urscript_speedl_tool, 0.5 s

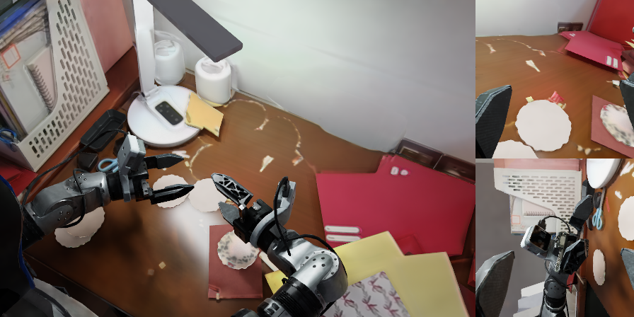R -28 620 370, -69 7 72, 7 100 -3, 82. L -99 660 434, 95 10 30, 31 -26 -91, 81. Camera 759, 0 82 58, 100 0 0

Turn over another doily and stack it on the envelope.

speedl(in_tool([0.000, 0.000, 0.000, 0.00, 0.00, 0.00]), a=5) # right
rq_move(0) # right
speedl(in_tool([-0.055, -0.010, 0.036, 0.14, -0.88, 0.39]), a=5) # left
rq_move(0) # left
